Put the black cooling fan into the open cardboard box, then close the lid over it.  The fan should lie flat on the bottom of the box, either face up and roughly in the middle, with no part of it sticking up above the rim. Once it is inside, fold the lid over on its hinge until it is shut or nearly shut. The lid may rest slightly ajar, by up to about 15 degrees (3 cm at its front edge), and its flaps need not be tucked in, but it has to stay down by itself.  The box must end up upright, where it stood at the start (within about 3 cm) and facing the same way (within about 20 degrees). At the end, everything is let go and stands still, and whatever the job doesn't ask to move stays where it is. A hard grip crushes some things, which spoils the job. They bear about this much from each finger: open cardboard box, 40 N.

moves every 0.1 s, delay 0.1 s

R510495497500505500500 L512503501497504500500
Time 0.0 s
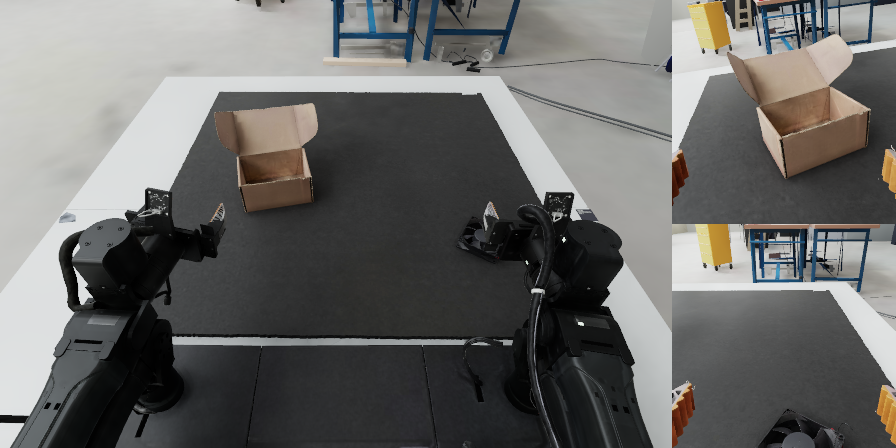C546 R579610360505510599600500495091 L441605363518503598598511481091

R520489494500509500500 L524506502495507499500
R529486491500514500500 L535508504493511498488
R534479488502516499500 L537502505494510497488
R530479488503515499500 L533494507497508496493
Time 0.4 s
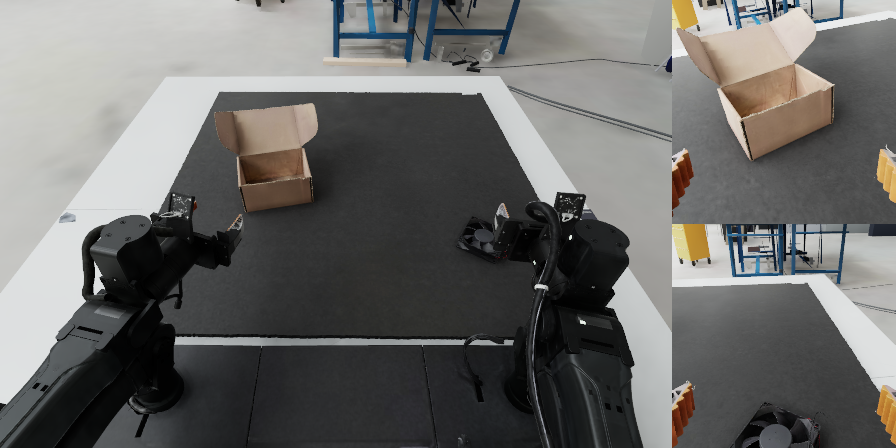C546 R586610359516513598599500484091 L450612363530515594594509468083

R530481488503515499500 L534487508499507495491
R529482489502514499500 L536480510501506494491
R531481488502515499500 L539478512501506493495
R528482490502513499500 L541479513501506493491
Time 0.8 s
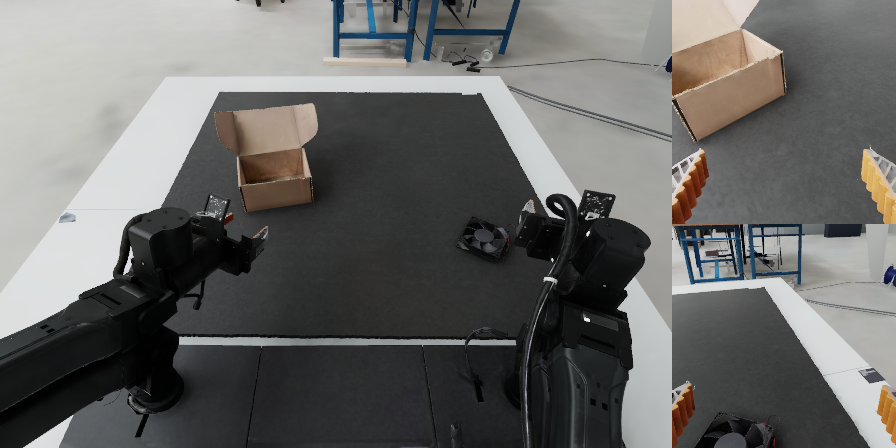C546 R596607355533512594594500467091 L463619363541529586589506455071

R523483492502511498500 L541479514501505493491
R519481494503509498500 L543480513500505492495
R513479496504506497500 L544481513500504493491
R507479498505503496500 L545483513499503493491
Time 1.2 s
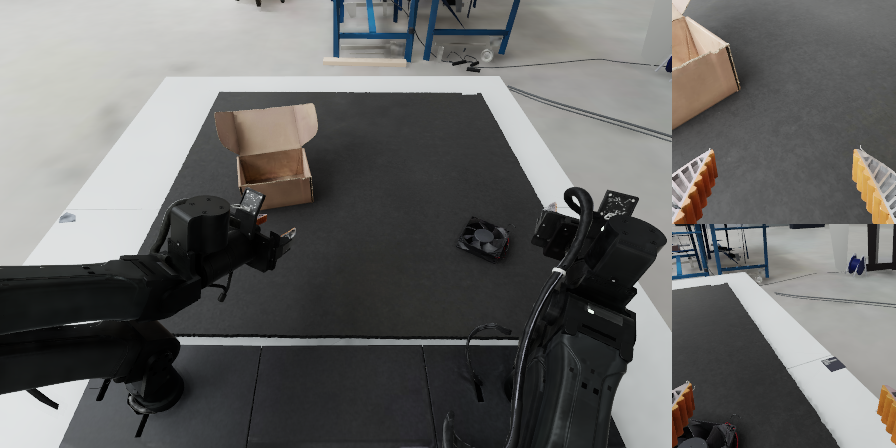C546 R604607352544516589590501455091 L476621364549537579584503447061

R503480499505501496500 L545487513498502494495
R501481500505500497500 L545488513497501495491
R501482500505500497500 L544490513496501496491
R501483500504500497500 L544493512496501497495
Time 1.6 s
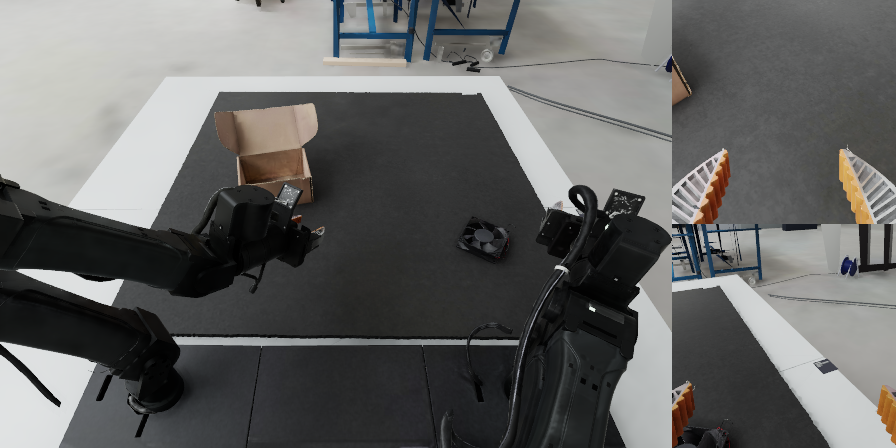C546 R605606352546515588589501454091 L491623366553543573581499441049

R500485500504500497500 L529494510497499497500
R500490500502500498500 L529499508496499499491
R499496500 L532502507495499500491
L541504509494500502495
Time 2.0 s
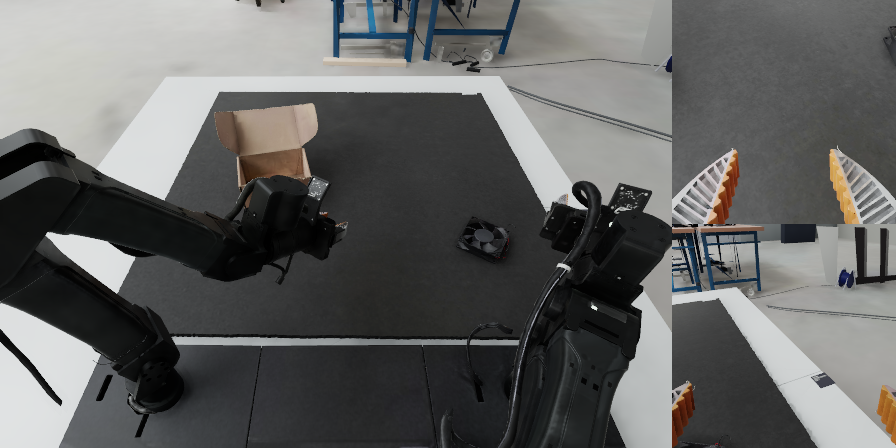C546 R605602352547510588588500453091 L502623368555546570580497440040

L544506508493500502491
R500502500 L542508508492499503491
R500502500 L541510507492498504495
R500502500 L541511506492498505491
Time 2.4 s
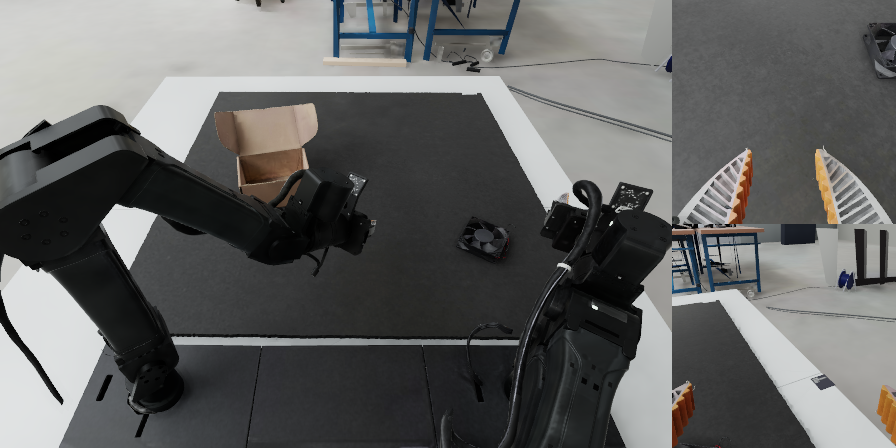C546 R605602352547510588588500453091 L517625370555552565578495438030

R500502500 L540512506492497506491
R500502500 L539514506492497506495
L523511504494497505500
L523512504495496506500
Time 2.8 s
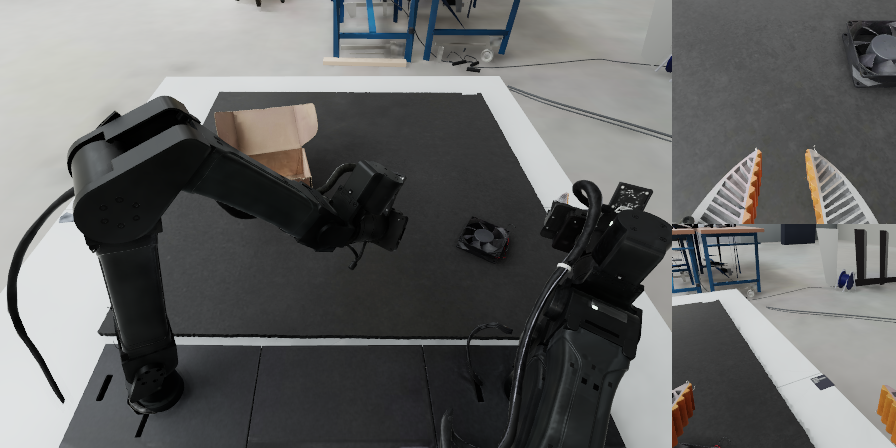C546 R605602352547510588588500453091 L532628372553559561578494438022

L526513504494496506500
L538513506494496506500
L526511503495497505500
L523513503495496507500
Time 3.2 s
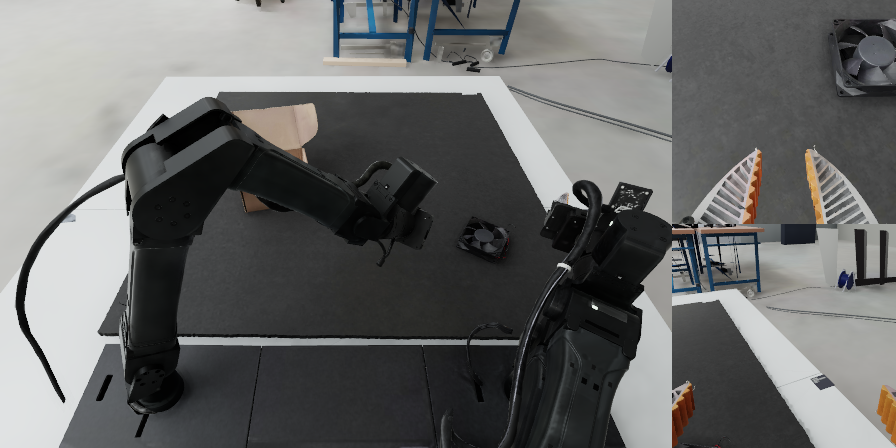C546 R605602352547510588588500453091 L543631373550564559579494439022

L525514504495496508500
L535514507495496508500
L523514503496497507500
L519516501495496508500
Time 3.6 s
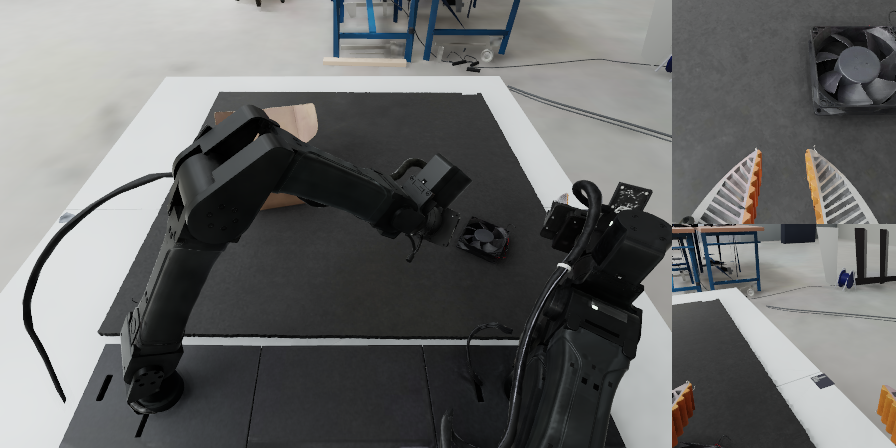C546 R605602352547510588588500453091 L554633374547568557580496440022

L518516502495495508500
L524514505496495507500
L520515502496496508500
L510515500496497508500
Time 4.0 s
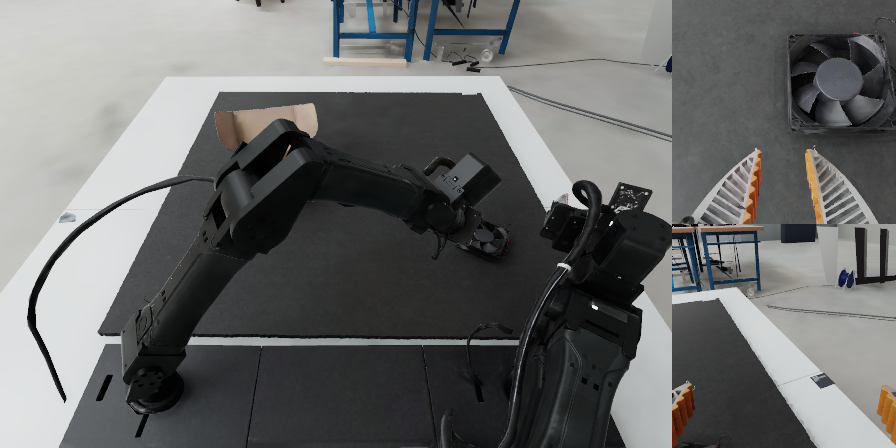C546 R605602352547510588588500453091 L563635376543572555581497441022

L506513500497497507500
L503512501498497506500
L505511501498497505500
L505511501498497505500
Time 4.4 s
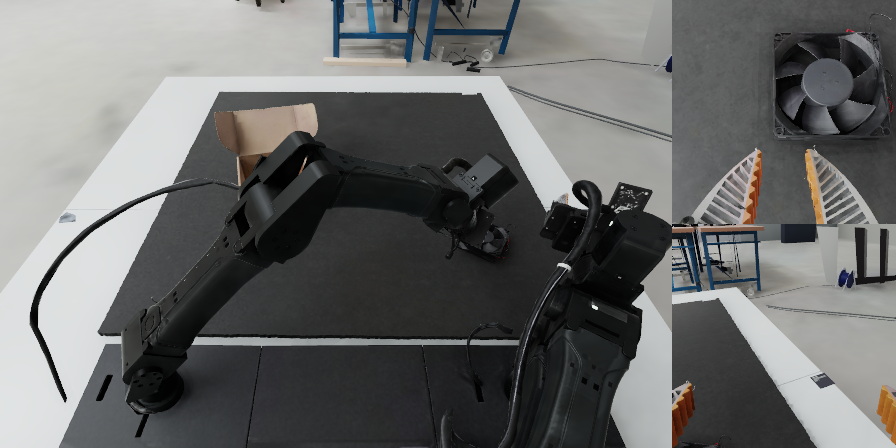C546 R605602352547510588588500453091 L567637376539575554582498442021

L505511501498497505500
L504510501499497505500
L504510500499497505500
L502510500499497505500
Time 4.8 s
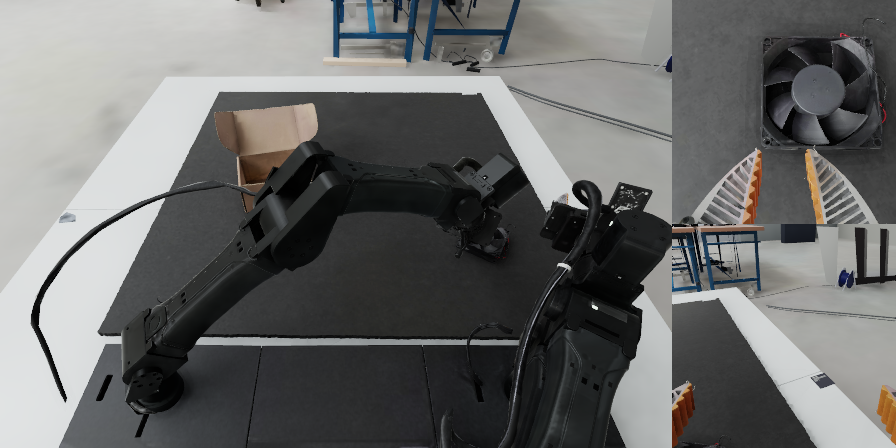C546 R605602352547510588588500453091 L571638376538576553582499443021

L499509500499498504500
L496509500499498504500
L496508500500498503500
L497507501500498502500
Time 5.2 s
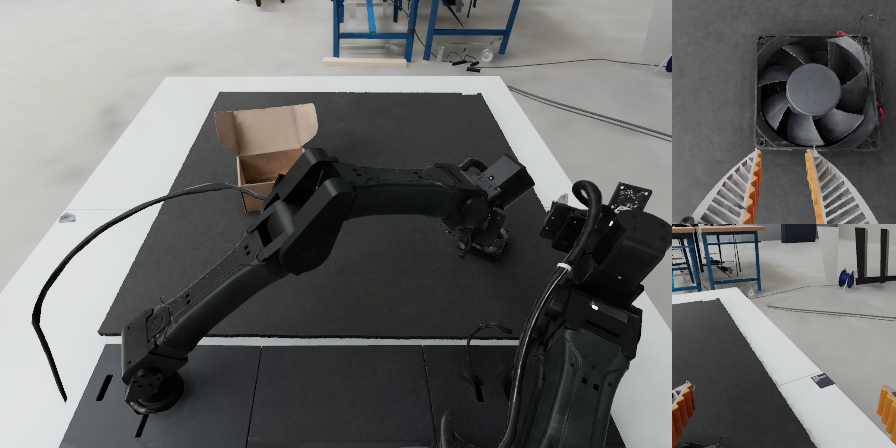C546 R605602352546510588588500453091 L572639376536577553582500443021

L498506501
L498506501
L499504501
hold
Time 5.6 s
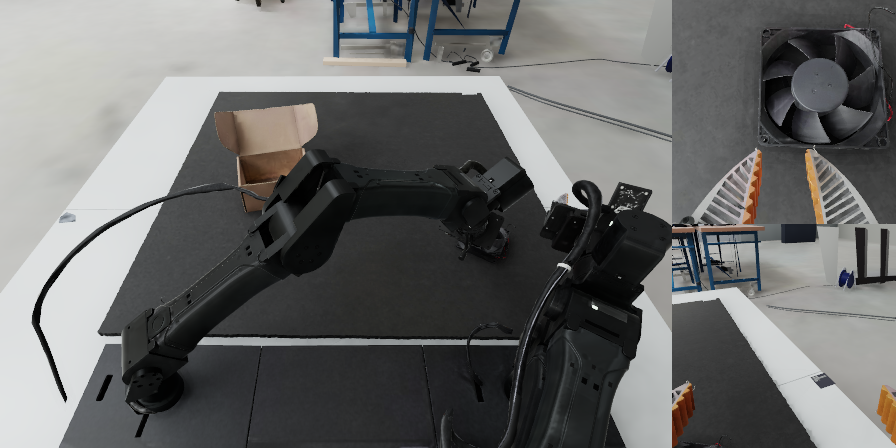C546 R605602352546510588588500453091 L571640376534578553583502444021

hold
L500498500
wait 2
L500508510501500499500
L500517520502500498500
L502525528503501498500
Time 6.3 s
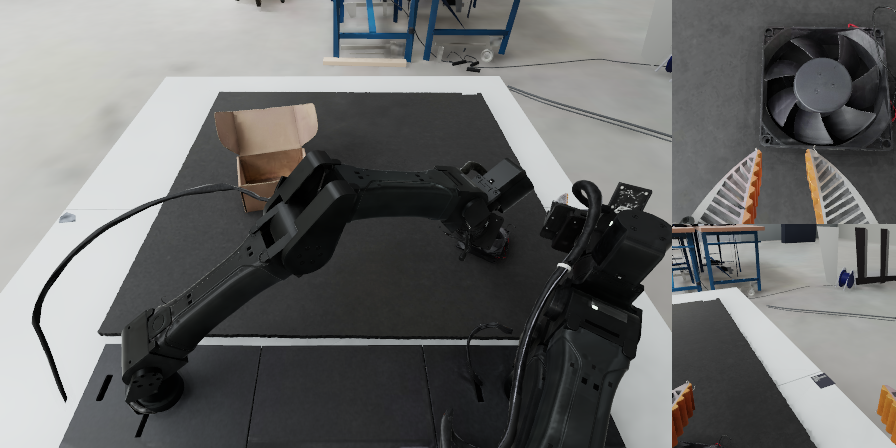C546 R605602352546510588588500453091 L571641377534577554583501445021

L501531531503501499500
L500526527
L505516522502502498500
L512505517502503496500
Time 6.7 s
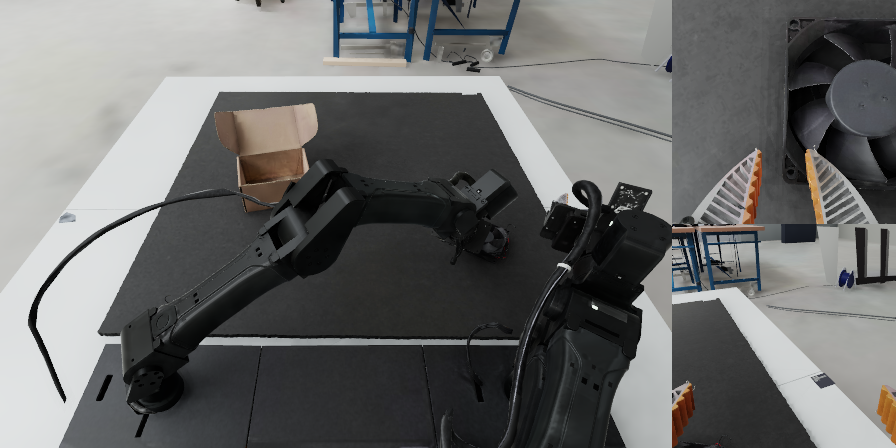C546 R605602352546510588588500453091 L570651383532577555584503446021

L511507514502503497500
L507512512
L505512511
L505510511
